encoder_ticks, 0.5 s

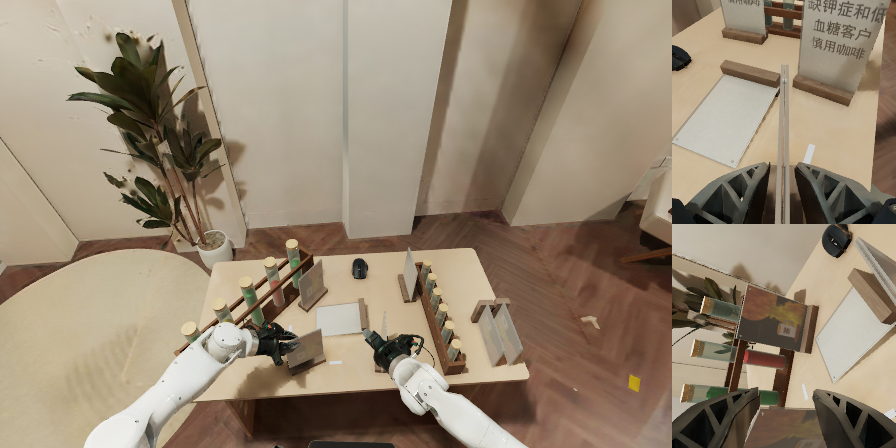R joints -69 -37 52 -130 126 -9 -44, 456 -54 251, 76 50 -42, -16 -49 -86, 40. L joints 16 -19 2 -96 -60 12 -38, 468 174 178, 34 -71 -61, -90 -43 0, 15. Camera -59 8 1243, 71 3 -71, 3 -100 -2
1268,1627,2642,564,3487,1943,1553,40,2227,1833,2071,960,1361,2190,1618,15

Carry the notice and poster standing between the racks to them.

1327,1633,2570,553,3310,1962,1449,40,2227,1836,2071,958,1362,2188,1616,44
